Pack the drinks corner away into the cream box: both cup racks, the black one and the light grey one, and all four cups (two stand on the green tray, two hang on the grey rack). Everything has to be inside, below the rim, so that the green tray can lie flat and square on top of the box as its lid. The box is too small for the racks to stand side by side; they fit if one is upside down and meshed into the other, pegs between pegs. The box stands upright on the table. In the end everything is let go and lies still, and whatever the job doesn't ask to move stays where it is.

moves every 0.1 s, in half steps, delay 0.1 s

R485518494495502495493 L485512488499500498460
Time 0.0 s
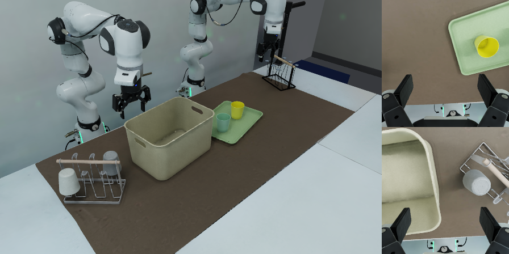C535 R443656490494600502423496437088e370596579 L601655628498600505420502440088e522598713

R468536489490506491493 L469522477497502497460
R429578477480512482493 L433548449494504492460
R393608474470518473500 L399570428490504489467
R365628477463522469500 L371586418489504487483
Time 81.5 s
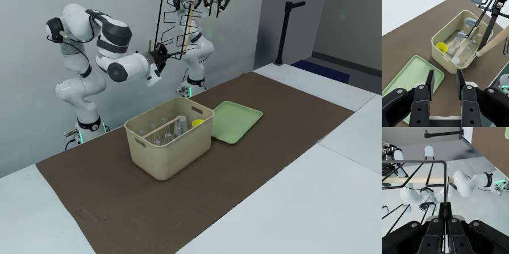C535 R475618553543523587480597484004e368596580 L528594612485574434402482502034e489600751

R468548380421514549496 L569682545524466512500
R467546375421514549496 L571680546524466512500
R469546374421514547496 L571680544524466512500
R473546375421514547496 L571678544524466511500
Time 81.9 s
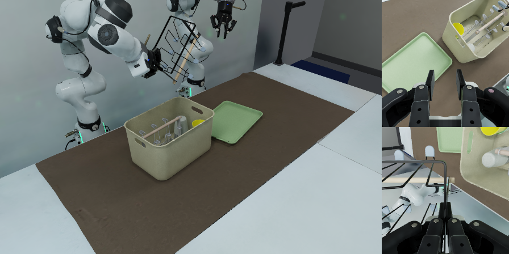C535 R467627535536567565455573449004e368596580 L539622617489581442405474482034e485602753

R476546378422514546496 L569676543524466511500
R476544380424514546496 L570674541526468511500
R475542384424512544496 L570674539526468511500
R480532404439510536496 L572676532526468511500
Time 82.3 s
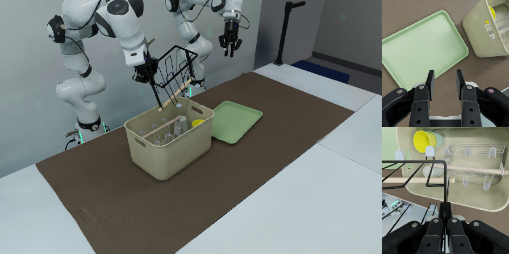C535 R460636517518594529437534430004e369596581 L551649624491587451412470463034e484602751

R487522424450508526496 L576678526528468512500
R496514453469506515496 L576678524528468512500
R501510471481504508496 L577678522530470512500
R504506485489502503496 L577676522530470512500
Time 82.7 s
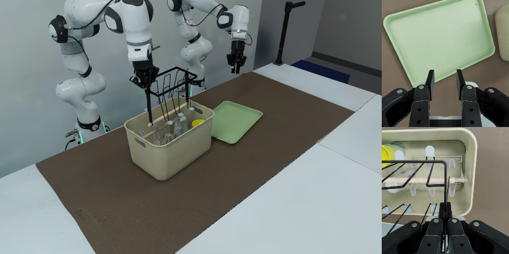C535 R457639507505600507431509428004e370596582 L562676630492592461422470445034e488599743

R503502488491502502496 L575676520529470514500
R505502489491500502496 L576676518527470513500
R505502489491500502496 L576676518527472513500
R506502493494500500496 L561646512524478511500
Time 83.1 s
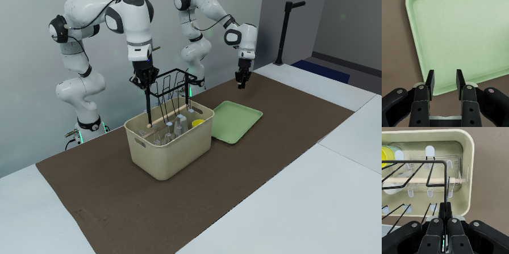C535 R457639506504600505431507428004e370596582 L574702635491596472435473429034e500596731

R503502497 L548614505520482509500
L529562493513490506500
L518524486508496502500
L510502484
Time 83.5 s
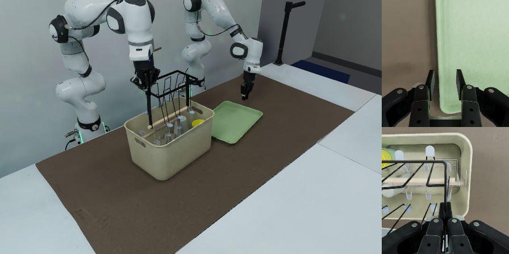C535 R458640506504600503431505428004e370596582 L581720638488597480444477421034e513595721

L506494485
L503494488
L503496490
L500498492
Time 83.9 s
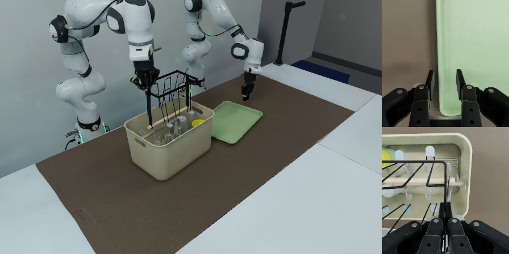C535 R458640505504600503431505428004e370596582 L581720637488597481444477420034e514596720

L500500494
hold
L500504500
hold
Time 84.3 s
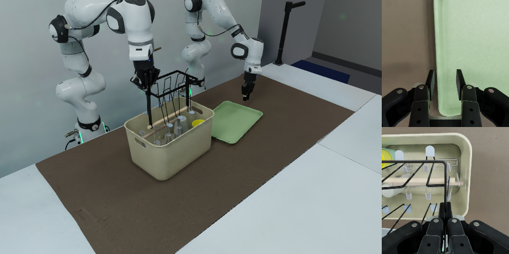C535 R458639506504600503431505428004e370596582 L581719636489598481443478421034e514596720

hold
hold
hold
hold
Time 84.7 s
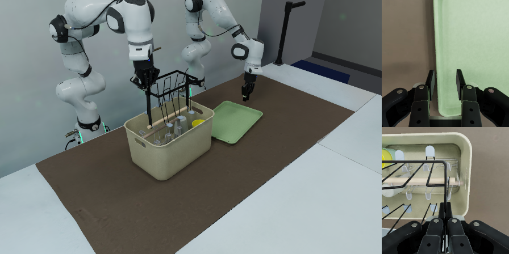C535 R457639506504600503431505428004e370596582 L581720636488598482443478421034e515596719

hold
R501508498 L499510504
R501518498501502498496 L497520505
R500542500 L496544509
R498564501501504496496 L493564511502500501500
R497584503 L494574509
R497598505 L493572504
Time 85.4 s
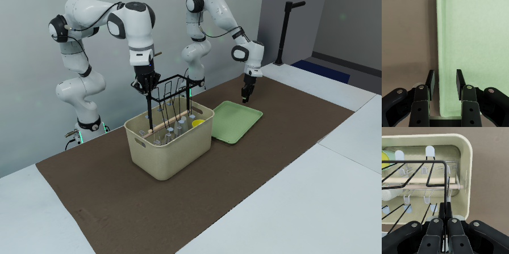C535 R458646505505600502431505428004e369596583 L581725637487598483444479420034e517596717

R496604509 L494556500
R497606510 L493542496
R497606512 L493524496497504497500
R501606511 L493512496495504497500
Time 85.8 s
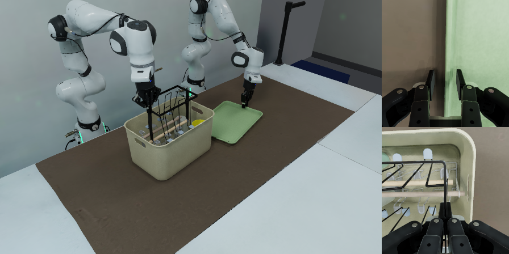C535 R457661504504600502430504429004e368595585 L581733638486598485445480419034e522598714

R501604511505498495496 L493504496495504497500
R503600513505498495496 L493502496495504497500
R505590512505498495496 L493502496495504497500
R510580511505496495496 L493502496495504497500
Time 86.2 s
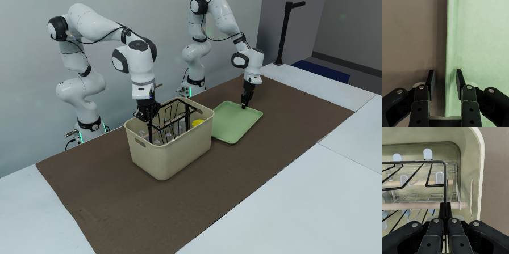C535 R456678504504600502429504430004e368595585 L581734638486598485445480419034e522598713

R512564509505496495496 L492502498495504497500
R515552506505496495496 L492502500
R515540504505496495496 L493500502
R515530504505496497496 L495498505
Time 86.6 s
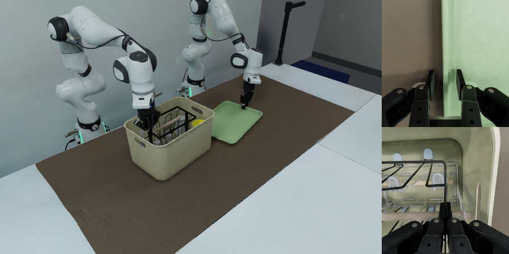C535 R456688505505600501429504430004e368595585 L581734637488598483443479420034e522598713

R514520504507496498496 L495498505
R512512501507496498496 L495500505
R512508501507496498496 L495500505
R513506499507498498496 L495500505
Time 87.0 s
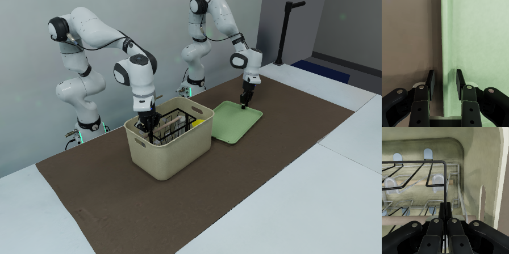C535 R456690505505600501429504430004e368595585 L581734637488598482443479421034e522598713

R513506499507498498496 L497500503
R513506499507498498496
R513506499505496497496
R513502499505498497496
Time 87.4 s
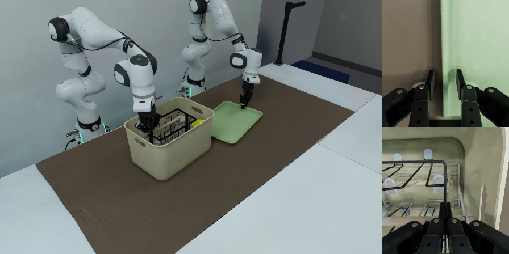C535 R456691506505600502430505429004e368595584 L580734637488598482443479421034e521598713

R511498499
R511496499
R508494500
R504494501
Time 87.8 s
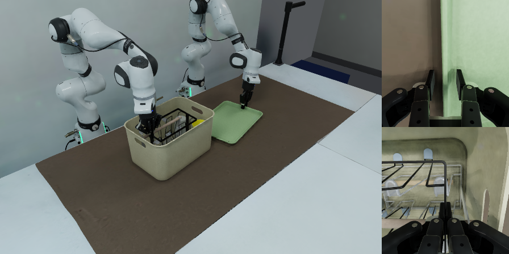C535 R457692505506600504430506429004e369596583 L580734637488598482443479421034e521598713

R501496502
R499498504
R498498506
R497500505
R497498503
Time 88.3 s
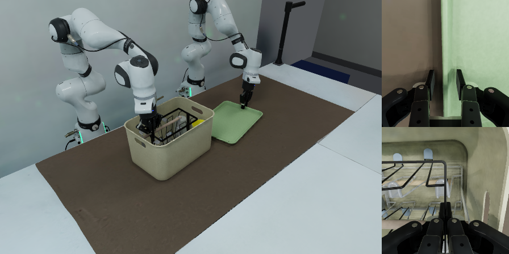C535 R458691505506600504430507429004e369596583 L580734638488598482443479421034e521598714

hold
hold
hold
hold
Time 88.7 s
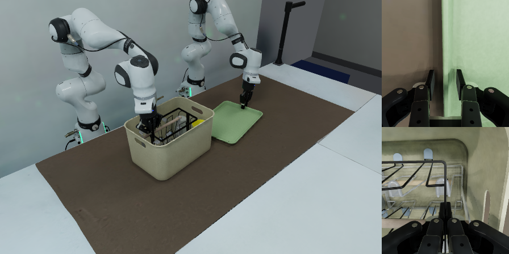C535 R458691505506600504430507429004e369596583 L580734638488598483443479420034e521598714

R498498501500500500518 L500498500501500502484
R499498502500500500518 L500498500501500502484
R500498500500500500518 L501498498502500501476
R496502501500500500506 L503496495500500500489
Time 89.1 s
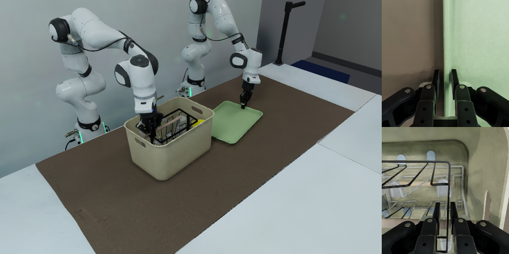C535 R458690505506600504430507429019e369596583 L580734638487598483444479420019e521598714

R493486502 L503498495501500498485
R491468502 L503502497501500498491
R499428510 L503498497501500498488
R510394517 L503494497503500497488
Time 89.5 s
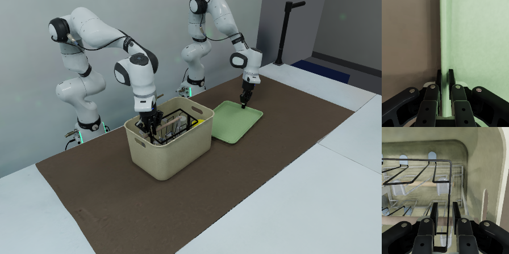C535 R458688505506600504430507429022e369596583 L580734638487598483443478420012e521598714

R547398550500498500500 L511490507503500497488
R582414582501498498500 L520484520505500495490
R614442611502498499512 L534484542505500495490
R632464626502498501512 L550486563505498495490
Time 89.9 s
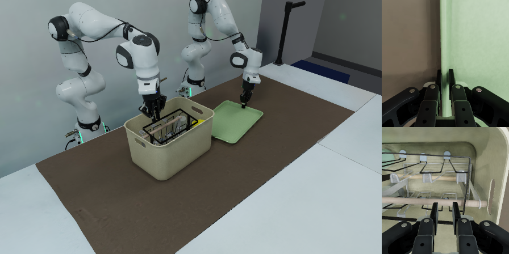C535 R465672513508600505432509427022e368595586 L580734639487598483443479420012e521597714

R640478628502498501510 L558488577
R645488623504500499500 L560492584
R649500618506500500500 L558494588
R651510616506500500500 L556494587
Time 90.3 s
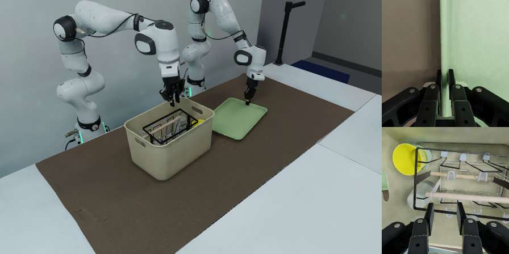C535 R484666535509599506436511424033e372596586 L588733648487598484445480419012e522597716

R654514615506500502500 L554494587
R656516616506500502500 L554492587
R653524611 L552492584
R649532601499500502500 L552492584
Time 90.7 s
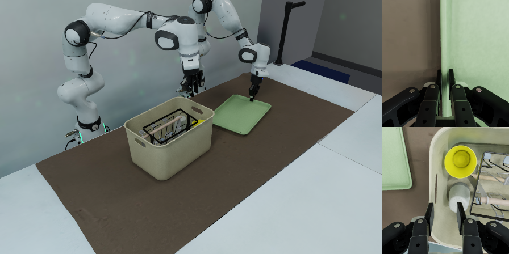C535 R506666557511599512438516423033e383599583 L597733660488598484445480419012e523597718

R637572586498500501500 L544492569
R624608572498500499500 L537492555
R615642559498500499500 L525490531
R610662554499500498500 L518490517503504497490
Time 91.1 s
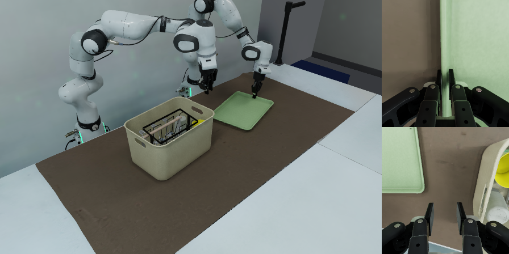C535 R523675575510598515440518422033e398606580 L602733670488598484445480419012e524597720

R607670555 L514490510503504497490
R606670559497500495500 L513490507503504497490
R606666561 L513490507503504497490
R606662561498500493500 L513490507503504497490
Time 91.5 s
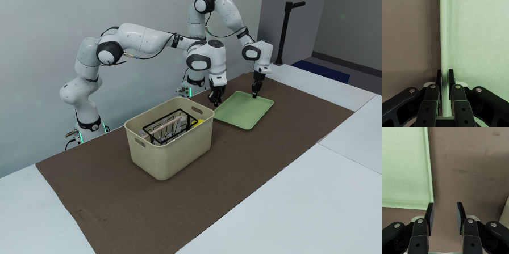C535 R536699586509598517442519421033e411617578 L602733670488598484445480419012e524597720

R593634547497502495500 L511492507
R579608529497502495500 L507494506
R558564507495504495500 L503498503
R544530491493504494500
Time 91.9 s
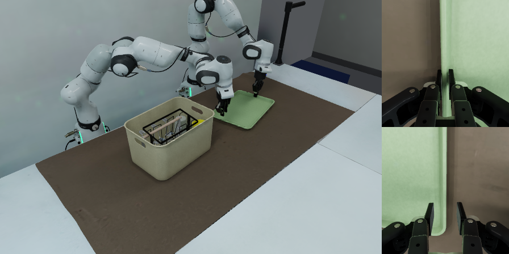C535 R546719596509598520444522420033e422628579 L604732671488598485444481419012e524597720

R529510483493506494500
R522502481491506496500
R517504484493506496500
R514508485492504498500
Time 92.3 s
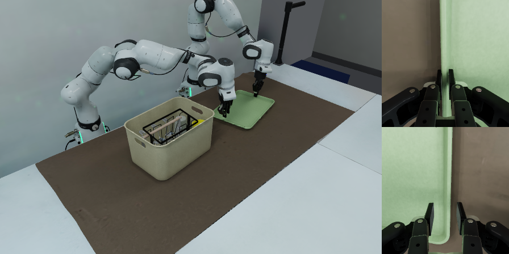C535 R548721596510597520444522420033e424632579 L604732672489598485444481419012e524597720

R513510489494504498500
R512510495
R510508501
R506506502
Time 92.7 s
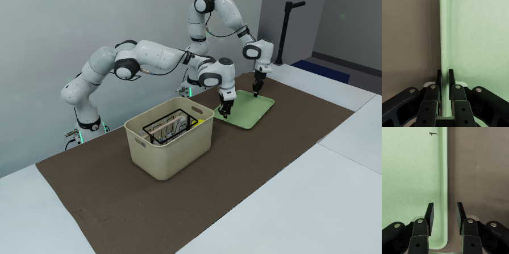C535 R549721594511598516443520420033e425632579 L604732671489598485444481420012e524597720

R503502503
hold
R499496502
R498496501
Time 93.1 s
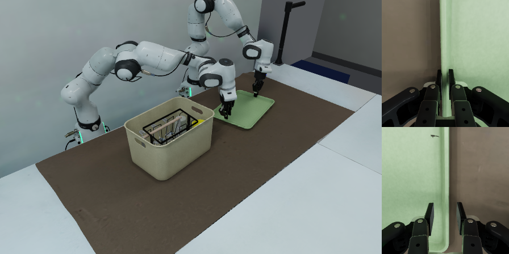C535 R550722595512598517443520420033e425633579 L604732671489598485443481420012e524597720

hold
R496500499
R497500497
R497500497
R497500497
R496500499
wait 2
R496500501
R496500499
R496500499
R498510499
R500520500501498498500
R504540501
R508556502503498497500
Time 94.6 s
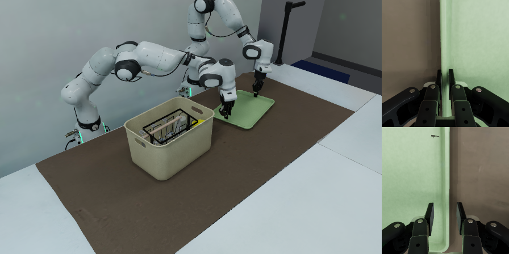C535 R550723595512598517443520421033e426634579 L604732671489598485443482420012e524597720

R512560503
R512558503
R510544503
R508530502
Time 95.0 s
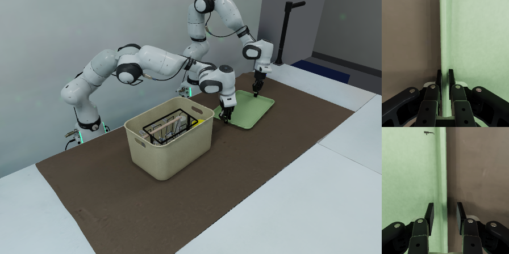C535 R551731595511598518442521421033e427637578 L604732671489598485443482420012e524597720

R508514502
R506506500
R506502500
R506502500
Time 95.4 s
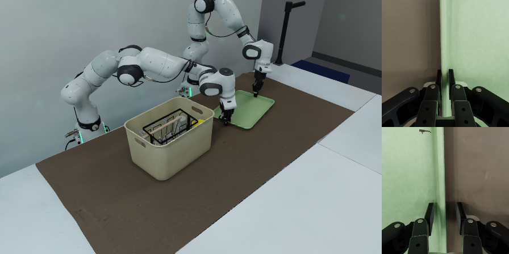C535 R551734595512598518442522421033e428638578 L604732671489598485443482420012e524597720

R506502500
R506502500
R504502501
hold
hold
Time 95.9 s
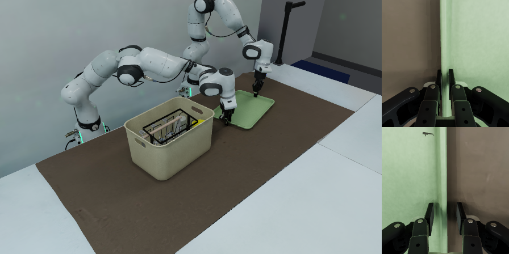C535 R552734595513597518444523421033e428638578 L604732671489598485444482420012e524597720

hold
hold
hold
hold
R501500498500500500485
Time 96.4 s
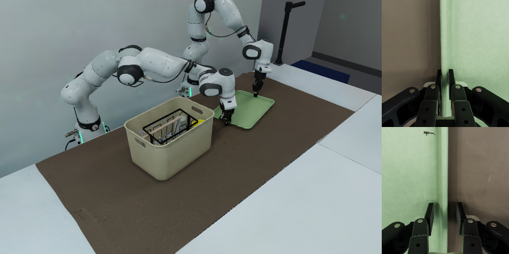C535 R552734595513597518444523420033e428638578 L604732671489598485444482419012e524597720

R501502498500500500485
R501502498500500500478
R502502501500500500491
R500502500500500500485
